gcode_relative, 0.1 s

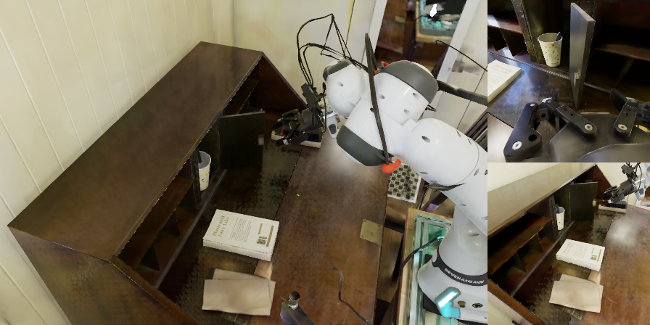R 582 -273 120, 80 40 -45, 45 -89 1, 88. Camera 315 693 901, 27 -69 -67, -93 -37 0

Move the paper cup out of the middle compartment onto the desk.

G91 G1 X-5.0 Y10.2 Z-2.7 A-0.1 B-0.2 C-0.1 S88.4
